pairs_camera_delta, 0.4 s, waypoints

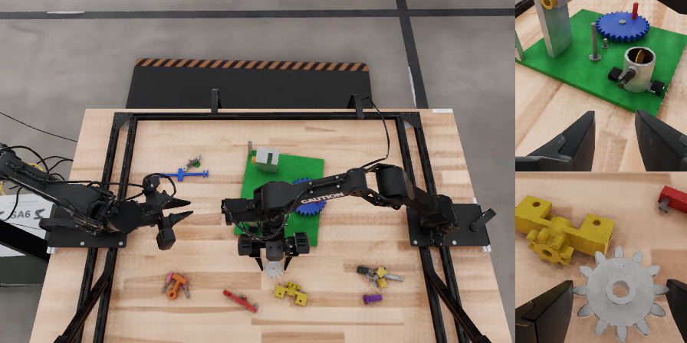R 41 246 971, 2 89 45, -100 3 0, 54. L -180 94 945, 84 -9 54, 34 85 -39, 21. Camera 1042, -1 -42 -91

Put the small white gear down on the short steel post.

R: position x=+19 y=-73 z=+1 rotation rx=+11.0 ry=+17.1 rz=+27.7 grip=-16 | L: rotation rx=+0.0 ry=+0.0 rz=+0.0 grip=+1
